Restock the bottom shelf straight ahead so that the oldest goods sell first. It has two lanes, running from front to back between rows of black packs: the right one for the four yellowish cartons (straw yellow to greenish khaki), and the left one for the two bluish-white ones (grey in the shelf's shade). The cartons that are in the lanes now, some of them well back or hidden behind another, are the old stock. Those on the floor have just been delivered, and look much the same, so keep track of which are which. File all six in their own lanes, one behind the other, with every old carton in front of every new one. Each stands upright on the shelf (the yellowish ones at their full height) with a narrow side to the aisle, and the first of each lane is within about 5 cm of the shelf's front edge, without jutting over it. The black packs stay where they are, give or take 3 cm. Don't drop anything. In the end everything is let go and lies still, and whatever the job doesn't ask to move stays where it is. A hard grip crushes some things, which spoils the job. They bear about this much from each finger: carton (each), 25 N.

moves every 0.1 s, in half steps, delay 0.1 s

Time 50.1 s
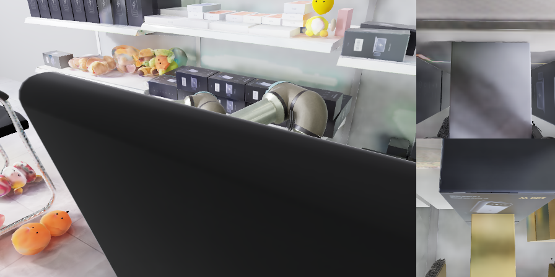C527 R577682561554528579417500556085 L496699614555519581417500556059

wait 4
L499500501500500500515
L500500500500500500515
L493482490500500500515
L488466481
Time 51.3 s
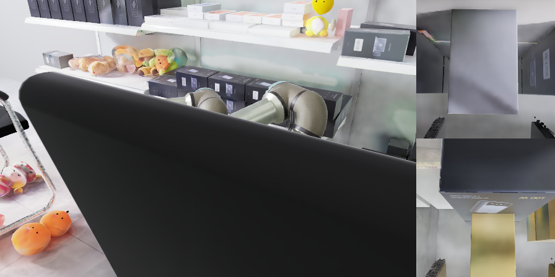C527 R577682561554528579417500556085 L491688610557522579419500558074

R515504522 L420476531472526529511
R530506543 L411492528468530533500
R548510575 L391504515463530540500
R558512588 L381504502462530538500
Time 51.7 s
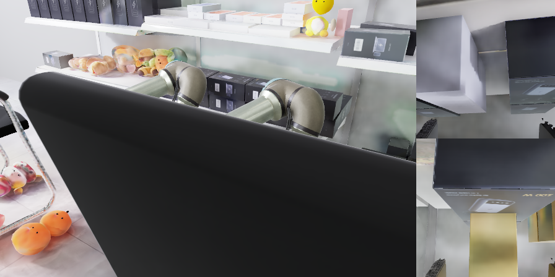C527 R579683564554528579417500556085 L479684614562542566428497569085

R555512585 L398504491469522529500
R546510569 L427502492478516518500
R531508545 L466502493490508510500
R523504533 L484498498496504504500
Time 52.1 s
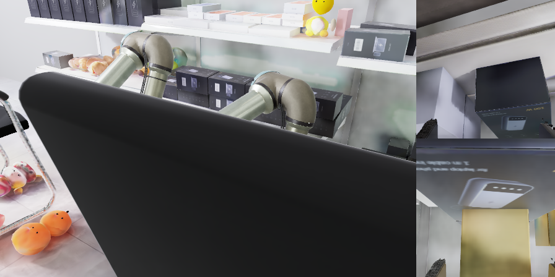C527 R590685580554528579417500556085 L460685613560566545441500581085

R512502516500500500474
R507502510500500500474
R501502501500500500474
R501500501500500500491
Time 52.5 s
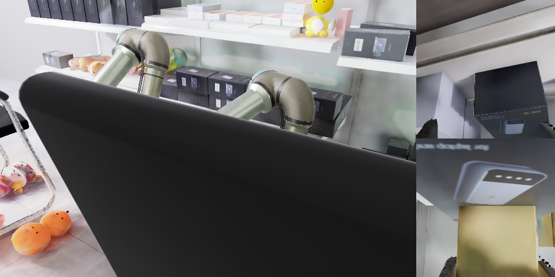C527 R592685583554527579417500556063 L459685613560567543442500581085

R496488493
R491476487
R492478488
R499490496
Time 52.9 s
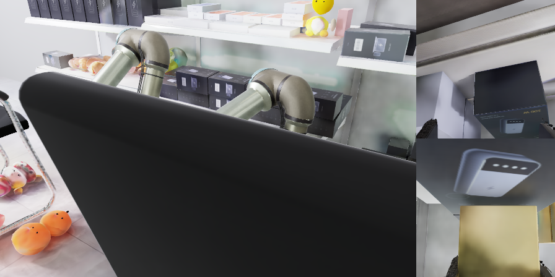C527 R591683582554528579417500556059 L459685613560567543442500581085

hold
hold
R489478488507500496500
R474456478513502491500
R437458450513504491500
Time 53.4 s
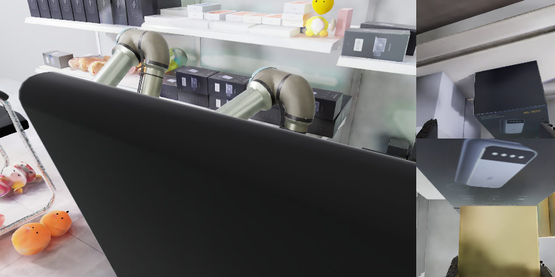C527 R589680581555525580418500557059 L459685613560567543442500581085

R407480430507508493500
R380496418500506500500
R370500422497506503500
R364510449496500504500
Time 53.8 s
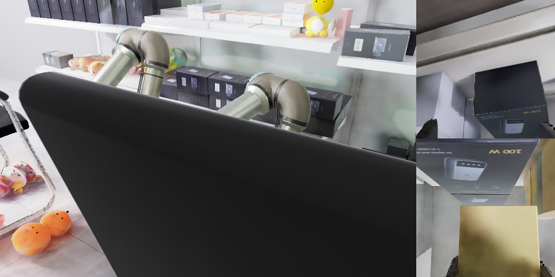C527 R572675568559519579420501560059 L459685613560567543442500581085

R364518474498494504500
R384550507497490506500
R403578519496492507500
R446612536491496505500
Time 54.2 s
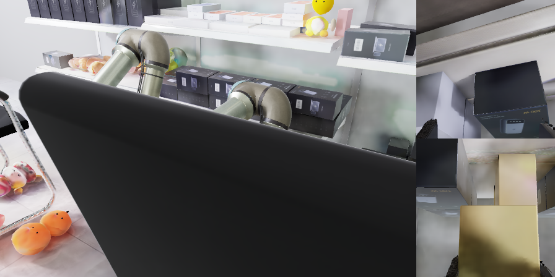C527 R549680565556522580418500557059 L459685613560567543442500581085

R476626542491500505500
R510602548493500504500
R521568549
R524538538
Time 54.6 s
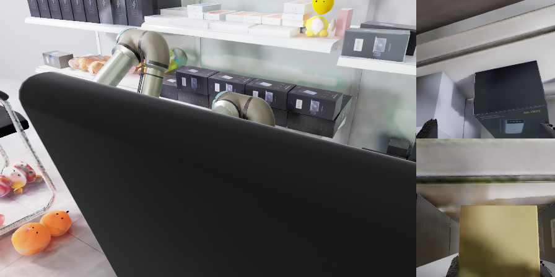C527 R545699573554527580417500556059 L459685613560567543442500581085

R518530525
R508518509
R503510503
R500504500
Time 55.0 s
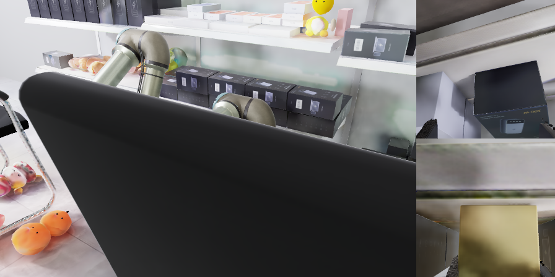C527 R548703577554527580417500556059 L459685613560567543442500581085

R500504500
R500504500
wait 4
R499502499500500500515
R499502496500500500515
R491498484500500500515
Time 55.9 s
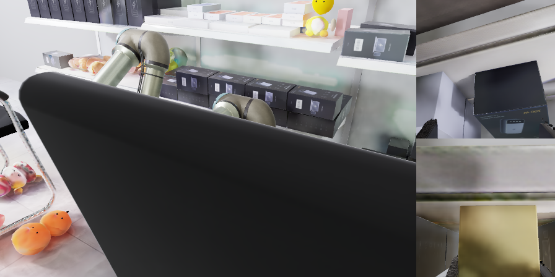C527 R548704577554528580417500556065 L459685613560567543442500581085

R482494475
R465490451
R453488435499500501500
R434488441490500507511
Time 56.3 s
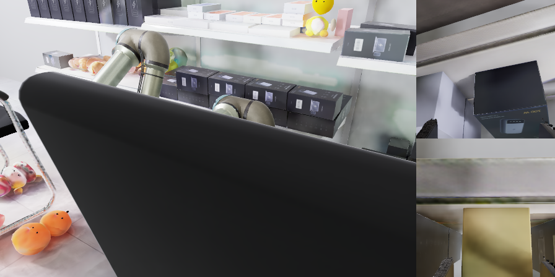C527 R544703571554528580417500556074 L459685613560567543442500581085

R426492459483500511511
R431494491481500512511
R446498507484500512500
R471498513490500507500
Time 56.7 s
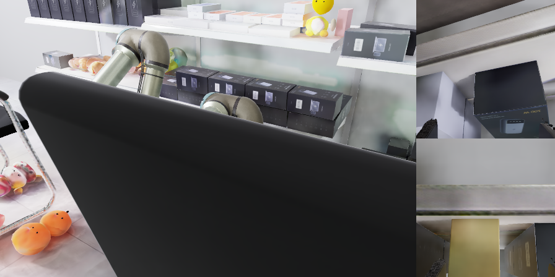C527 R532702565552539576417500556085 L459685613560567543442500581085

R489498505
hold
R500496500
R500496500
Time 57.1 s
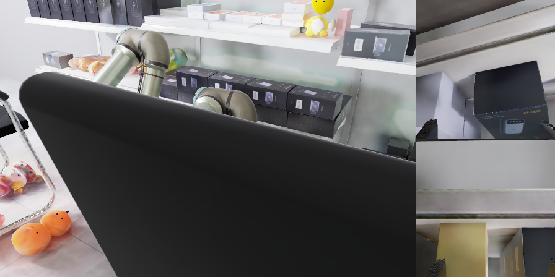C527 R529702566551542575417500556085 L459685613560567543442500581085

hold
hold
hold
hold
hold
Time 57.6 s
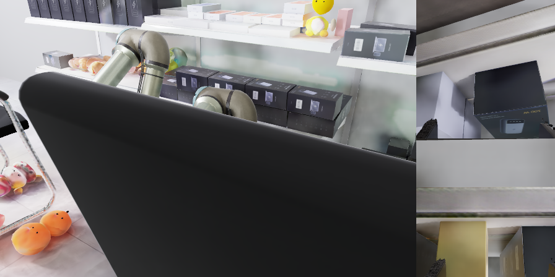C527 R529702566551542575417500556085 L459685613560567543442500581085

hold
hold
hold
hold
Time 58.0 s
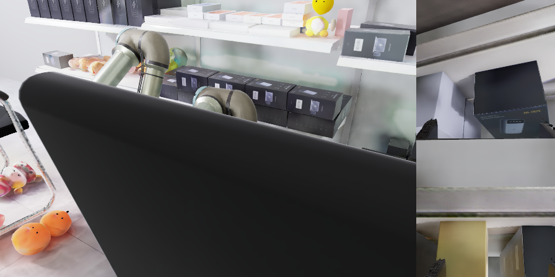C527 R529702566551542575417500556085 L459685613560567543442500581085

hold
hold
hold
hold
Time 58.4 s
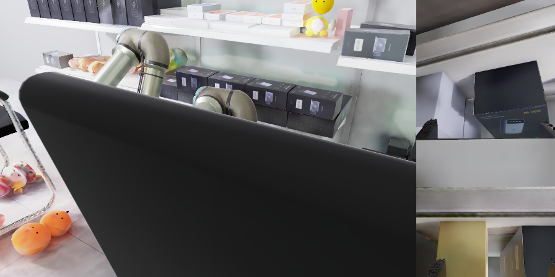C527 R529702566551542575417500556085 L459685613560567543442500581085

done
